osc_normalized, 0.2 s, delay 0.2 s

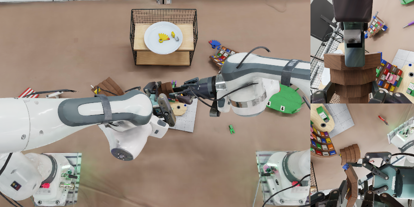R 268 -23 286, 8 86 -51, -82 35 46, 32. L 294 23 245, 79 -36 -50, -61 -36 -70, 62. Camera -41 28 1065, 32 2 -95, -1 -100 -3

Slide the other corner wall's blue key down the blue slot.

[0.000, 0.002, 0.003, 0.000, 0.000, 0.000, 0.23, 0.000, 0.000, 0.000, 0.000, 0.000, 0.000, 0.48]
